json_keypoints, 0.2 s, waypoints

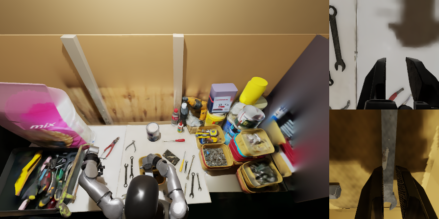R 261 38 15, -1 1 -100, -26 96 1, 13. L 206 336 132, -18 -4 -98, -18 98 -1, 22. Camera -50 -61 1051, 66 0 -75, 3 -100 2
{"right": {"points": [262.1, 36.9, 135.4, 264.8, 22.4, 15.2, 256.3, 53.9, 15.6]}, "left": {"points": [227.2, 340.5, 250.0, 202.4, 356.3, 131.8, 209.8, 315.4, 132.1]}}

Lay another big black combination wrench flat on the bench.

{"right": {"points": [262.0, 35.1, 158.3, 263.2, 25.5, 38.2, 257.8, 45.0, 38.3]}, "left": {"points": [227.2, 340.6, 250.0, 202.4, 355.9, 131.8, 209.7, 315.9, 132.1]}}
